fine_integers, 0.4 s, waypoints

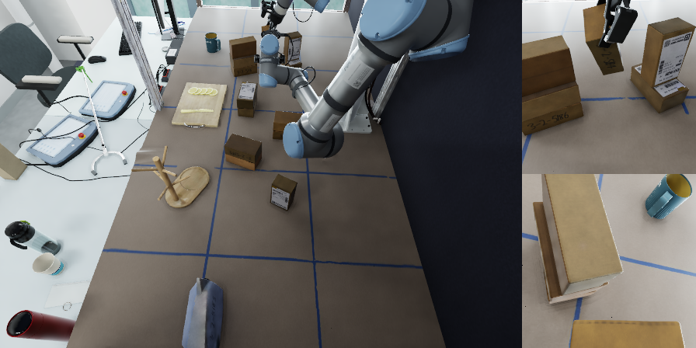R 415 -416 203, 35 -27 -90, 9 -94 32, 84. L 397 -125 213, -1 -70 -71, -100 1 0, 87. Camera 408 1111 1003, 1 -57 -82, -100 -3 1
41469,-41553,20310,27848,2145,4816,8398,39675,-12538,21269,17489,-17698,7162,8706

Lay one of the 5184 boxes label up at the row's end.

35381,-56247,28288,26680,3803,-291,4360,39678,-12547,21272,17497,-17715,7144,8747
